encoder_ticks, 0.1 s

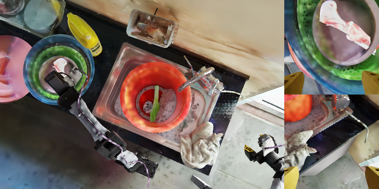R joints -19 81 69 -60 -47 -65, 311 -207 392, 43 62 -65, 82 -57 -1, 74. L joints 65 115 108 -47 -2 86, 213 706 379, 22 55 -81, -27 -76 -59, 66. Camera 141 263 1675, 13 5 -99, 40 -92 0
1837,2968,2833,1362,1517,1303,74,2790,3357,3279,1509,2028,3024,66

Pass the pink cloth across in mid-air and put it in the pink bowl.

1837,2968,2833,1362,1517,1303,74,2784,3248,3253,1441,2053,3026,67
